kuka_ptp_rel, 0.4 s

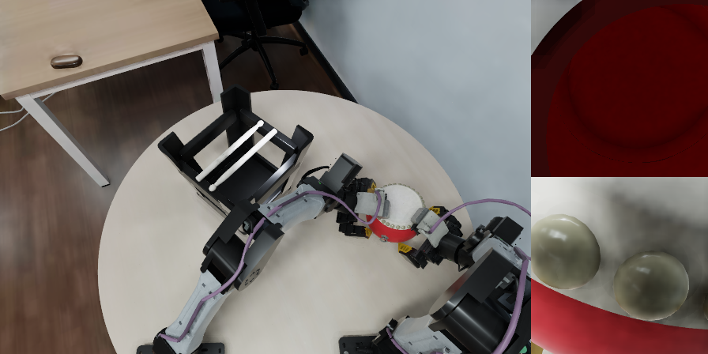R joints -49 91 42 -31 -49 -97, 267 -349 65, 65 41 -64, 69 -67 27, 94. L joints -47 135 99 -15 33 52, 327 -250 52, -4 -76 -65, -94 25 -24, 94. Camera -34 17 889, 50 0 -87, -4 -100 -2

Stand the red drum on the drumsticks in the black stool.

R: PTP_REL {A1 1.37, A2 -4.78, A3 5.32, A4 -9.89, A5 0.51, A6 0.40}
R: GRIP(94.1)
L: PTP_REL {A1 0.62, A2 -4.64, A3 2.27, A4 -6.80, A5 -0.69, A6 -0.23}
L: GRIP(94.2)
